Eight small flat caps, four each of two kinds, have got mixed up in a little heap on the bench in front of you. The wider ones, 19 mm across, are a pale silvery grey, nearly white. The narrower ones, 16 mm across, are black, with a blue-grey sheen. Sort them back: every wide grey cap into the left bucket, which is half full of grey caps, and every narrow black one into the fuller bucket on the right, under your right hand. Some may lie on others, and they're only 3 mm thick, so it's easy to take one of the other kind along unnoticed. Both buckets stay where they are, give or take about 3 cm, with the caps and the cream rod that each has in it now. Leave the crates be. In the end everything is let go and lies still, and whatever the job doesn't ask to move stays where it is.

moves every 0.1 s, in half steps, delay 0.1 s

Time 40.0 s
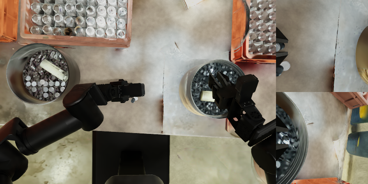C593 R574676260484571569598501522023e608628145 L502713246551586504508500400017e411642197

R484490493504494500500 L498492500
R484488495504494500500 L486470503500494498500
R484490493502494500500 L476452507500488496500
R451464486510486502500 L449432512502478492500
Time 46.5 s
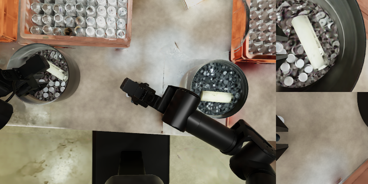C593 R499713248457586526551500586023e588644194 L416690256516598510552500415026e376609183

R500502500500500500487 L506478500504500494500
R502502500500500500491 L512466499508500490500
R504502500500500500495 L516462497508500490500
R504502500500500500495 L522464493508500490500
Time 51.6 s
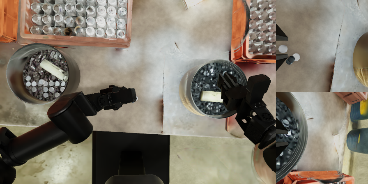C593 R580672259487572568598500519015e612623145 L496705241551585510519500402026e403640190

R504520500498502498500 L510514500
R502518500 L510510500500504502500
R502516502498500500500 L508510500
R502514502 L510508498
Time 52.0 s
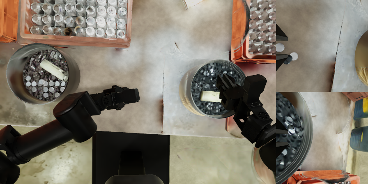C593 R580676258488574567598500517015e612623145 L498708241550586509517500402026e405641191

R504514504498502500500 L510510498
R502508502 L506506500
hold
hold
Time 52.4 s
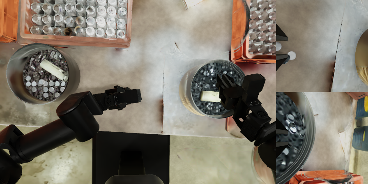C593 R581679259489574566599500517015e612624145 L499710240550586508517500401026e406642191

hold
hold
R500500502500500500514 L500506500
R500500502500500500508 L500512500
R500502500500500500505 L500516500
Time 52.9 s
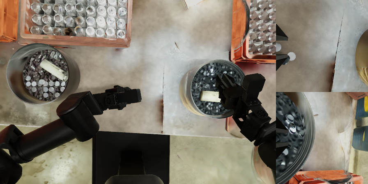C593 R581678259489574566599500517020e612624146 L499710241550586509517500401026e407642191

L500516498
L500512498
L502508496
L502506496
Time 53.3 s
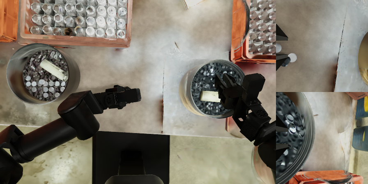C593 R581678259489574566599500517023e612624146 L499712241550586509517500401026e407642191

L502504496
L500504498
hold
hold
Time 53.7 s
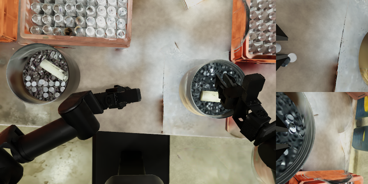C593 R581679259489574566599500517023e612624146 L499713241550586509517500401026e407642191

hold
hold
R498496500502498500500 L502500498500500502486
R496492500504494500500 L500502498500500502486
R492488498506492500500 L500502498500500500490
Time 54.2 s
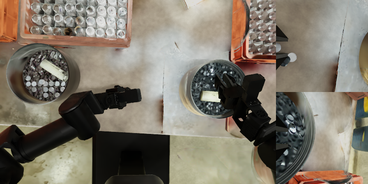C593 R581678259488574566598501518023e612624145 L499713241550586509517500401020e407642191

R492484498506494500500 L498502500500500500495
R488484497506494502500 L498502500500500500495
R488482497506494502500 L498502500500500502495
R486484495504494500500 L496496500500500502505
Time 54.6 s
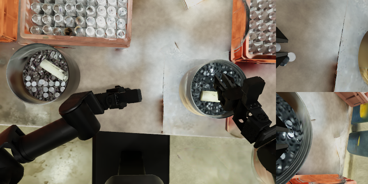C593 R578676258484571569597501522023e613622143 L499713241550586509517501401018e407642191

R486484497504494500500 L498492498
R486482499504494500500 L486470503500494498500
R486484499504496500500 L478450507500490494500
R454460490512488503500 L449432518504478492500
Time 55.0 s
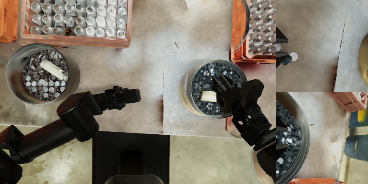C593 R576673257481569570597501526023e613620142 L498711241549587509518500402018e407642191

R421436482518480505500 L429420521504468490500
R413434476516480505500 L423424517504468490500
R423442479512482505500 L429434515504470490500
R455468488506490504500 L458464506502482494500
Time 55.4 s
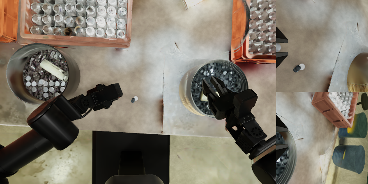C593 R561662254470560574593500537023e613618139 L484695245552582522539500408018e398638181

R486490495 L486488501
R498498500 L504498496
R498498500 L504496500
L504496500
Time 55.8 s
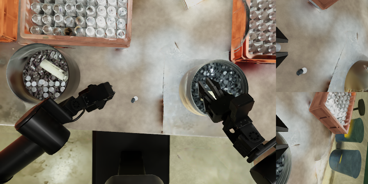C593 R558659253468559574592500540023e613617138 L480693246552582525544500410018e396636176

L504494500
L502496500
hold
hold
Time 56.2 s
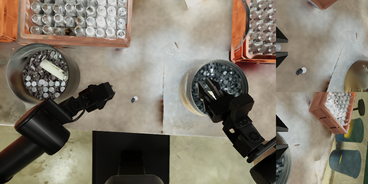C593 R557659253467559574592500540023e613617138 L480692246552582525543500410018e395636176

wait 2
R488504497500502500500 L490484502500502502500
R474508493498506498500 L482468505
R457516488496506498500 L469452513500504504500
R447518486496502500500 L461444514498504504500
R447524486494498500500 L455440518500504506500
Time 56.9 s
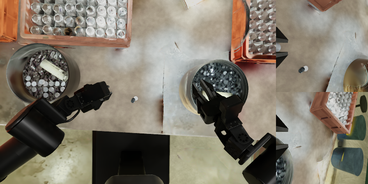C593 R553661252471561574593499537023e612620140 L478687245552582523542499409018e393634177

R449526486494498498500 L457442518500502506500
R451528488494496498500 L453444516500502506500
R451532488494492498500e499520532 L451444516500502506500
R456534490494492496500e502518534 L445450516500502508500
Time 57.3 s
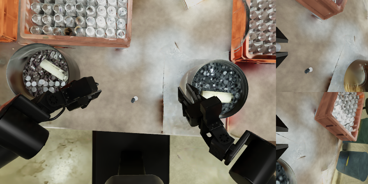C593 R542667248470565570592500539023e609627144 L468675248549585520539499408018e387628181

R455536488494490496500 L445452518500500508500
R453536488494488498500 L439460517498498510500
R457536488492488496500 L437464517498498510500
R457536488492488496500 L433470515497498512500e466442508
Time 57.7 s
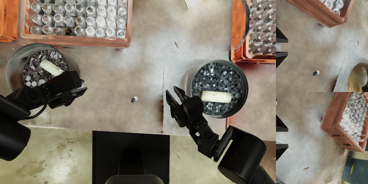C593 R534674246468568566590500544023e609630150 L459667250546587519539499408018e382621183

R456536492494488496500 L429476513497496514500e466438506
R458538492494488496500 L423482517497494516500
R458538490494486496500 L425488515497494514500
R460538492494486494500 L427496513495492514500
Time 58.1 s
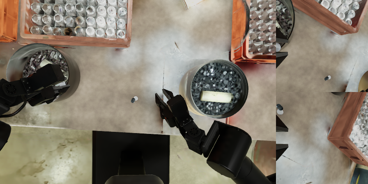C593 R525682243464573558585500553023e605636157 L444662252537592517541500409018e376609184

R460540492492484494500 L424504509493492514500
R458538494492484496500 L426514509493492514500
R460540494494484494500 L428520509493492514500
R460540494494484494500 L436534507493492512500
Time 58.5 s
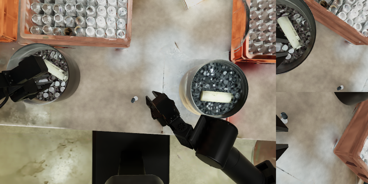C593 R517690241461578549579500562023e601640164 L430664255527595514546500411018e373602183

R460540492494482494500 L442544507494492510500
R462542494494482492500 L454556504494492508500
R462542494494482492500 L462564502494494508500
R464538498496484494500 L476562501494496506500e506516508
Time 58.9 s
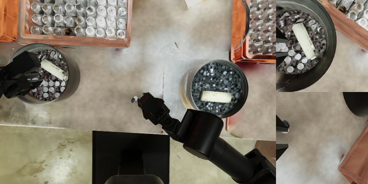C593 R509699238459582540570500571023e597643172 L419673256520597512550501414018e372601183

R470532499496486494500 L484552503
R476526499496488494500 L488540507
R486514503500494496500 L492522504500498502500
R490512500500496498500 L496520500
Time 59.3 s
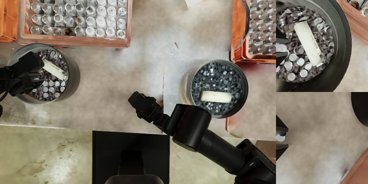C593 R504705237459585534563500577023e593645178 L416682256517598510552500414018e373603184

R490514498498494498500 L496520502
R488514501498494498500 L496522500498500502500
R490512502500496498500 L496520500
R492510500500496498500 L498516502
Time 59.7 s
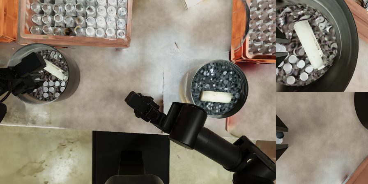C593 R502707237459585531561500580023e592645181 L416686256516598510552500414018e374605184

R492510500498496498500 L496514502
R492510500498496498500 L498516502
R492510500500496498500 L498516500498498502500
R496506500 L498510500
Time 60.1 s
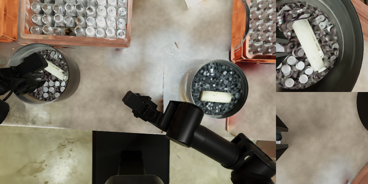C593 R500709237459586529558500581023e590646183 L415689257516598510552500415018e375607184

hold
hold
hold
hold
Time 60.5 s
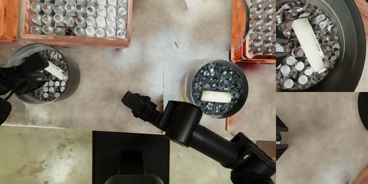C593 R500710237459586529558500582023e590645184 L415690257515598509552500415018e375608185

R498500500500490500500
R498500500500480500500
R504500504502472498500
R504500504502466498500
R504500504502464498500
